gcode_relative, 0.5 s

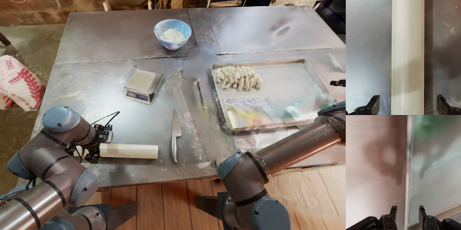R 586 -1029 65, 64 32 -70, -3 92 39, 37. L 299 258 69, 0 0 -100, -99 11 0, 87. Camera 98 -13 756, 45 -7 -89, -8 -100 3

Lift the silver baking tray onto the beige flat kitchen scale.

T1 G91 G1 X0.0 Y0.0 Z0.0 A0.0 B0.0 C0.0 S36.2
T2 G91 G1 X0.2 Y0.0 Z-0.7 A0.0 B0.0 C0.0 S87.5
